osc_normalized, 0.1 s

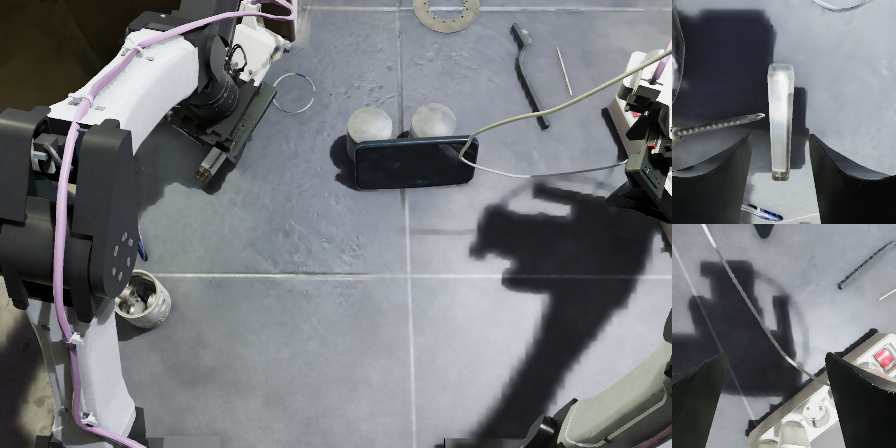R 325 -325 136, 27 64 -72, 92 -39 0, 86. L 405 149 22, 19 -11 -98, -50 -86 0, 49. Camera -2 -6 848, 34 1 -94, 1 -100 0

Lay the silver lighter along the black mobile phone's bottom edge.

[0.000, 0.000, 0.000, 0.000, 0.000, 0.000, -1.00, 0.000, 0.000, 0.000, 0.000, 0.000, 0.000, -0.15]
